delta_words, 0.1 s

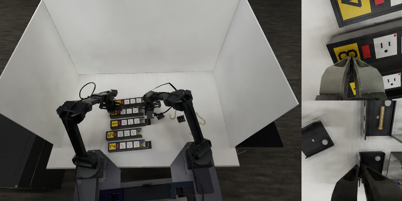R -30 1049 510, 1 100 -2, -100 1 -9, 1. L -279 1015 480, 0 100 -1, 99 -1 -15, 0. Camera 1071, -2 87 49, 100 2 0

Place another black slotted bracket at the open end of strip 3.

R left 6 up 4 away 2 ccw 1 close 1 L left 2 down 2 away 7 tipaway 1
